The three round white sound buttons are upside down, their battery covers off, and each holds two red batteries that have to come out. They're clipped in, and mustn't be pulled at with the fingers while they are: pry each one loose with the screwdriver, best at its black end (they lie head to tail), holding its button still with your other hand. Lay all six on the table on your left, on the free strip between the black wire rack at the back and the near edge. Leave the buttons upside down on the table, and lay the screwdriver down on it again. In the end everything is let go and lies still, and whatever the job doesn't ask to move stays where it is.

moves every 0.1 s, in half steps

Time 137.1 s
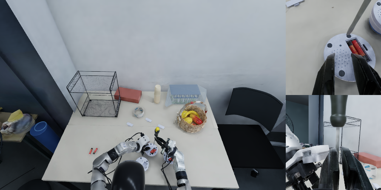C546 R514704357424460551557496582004e551719288 L509735356566568532547495412021e443701317

hold
hold
R493506503495500497497 L502514502
R490512508491502494497 L502526502
R488512506492500492497 L499528504500500502500
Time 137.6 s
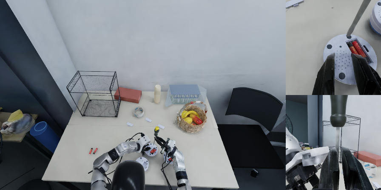C546 R514704358424462553558497582004e551719288 L510737357566567532547495412021e443702317

R486516507492500492497 L494524501
R486516507492500492497 L492518498
R487514505494500492497 L492514498
R488512506494500492497 L490514498
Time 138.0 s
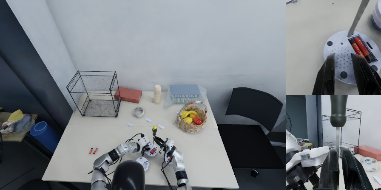C546 R512706359423467555558499581004e552719289 L510739357566568532547496412021e443702316

R488512506494500492497 L490514498
R488514506492500492497 L490514498
R491510504495500495497 L488516497
R494504501 L488516497
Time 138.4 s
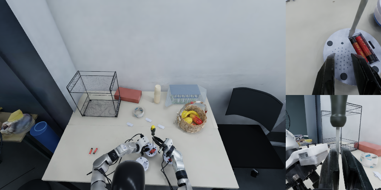C546 R511708360422472556558500581004e552718289 L509740357566568532547496412021e442703316

L491516496
L493514496
L493514496
L493514496
L493514496
L491514496
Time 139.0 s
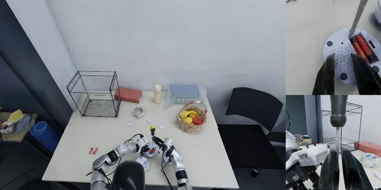C546 R511708360422472556558499581004e552718289 L508740357567567532547496412021e442703316

L493512496
L495510497
L497506497
L497506497
L497506497
L498504498
L498504498
L498504498
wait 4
R505504505490502500497
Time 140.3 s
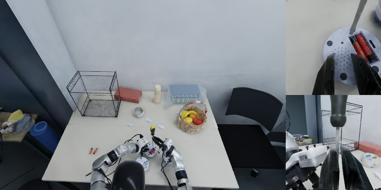C546 R510708360422473556558500581004e552718289 L508741357566567532547496412021e442704315

R510508510482506500497
R509512506486504499497
R506510501493502503497
R502512498
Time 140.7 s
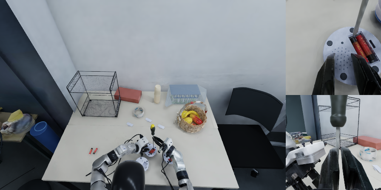C546 R511710361423478559560504580004e553717288 L508741357566567532547496412021e442704315

R502516498
R502516498
R502516498
R504512501
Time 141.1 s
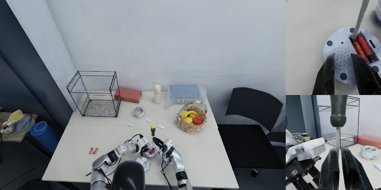C546 R511712360423476559560505580004e552718288 L508741357566567532547496412021e442704315

R505510505
R506512508
R508514508
R507514506
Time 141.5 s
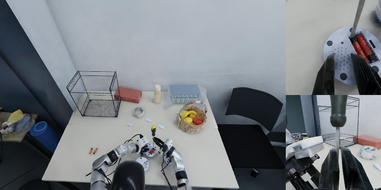C546 R512713361423476559560505580004e552718289 L508741357566567532547496412021e442704315

R508512508
R507514506
R504510501
R502508500
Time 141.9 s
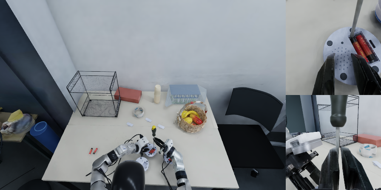C546 R512715361423477559559506580004e551719289 L508741357566567532547496412021e442704315

R502510500
R503508503498502502497
R503508503
R505508505493502503497
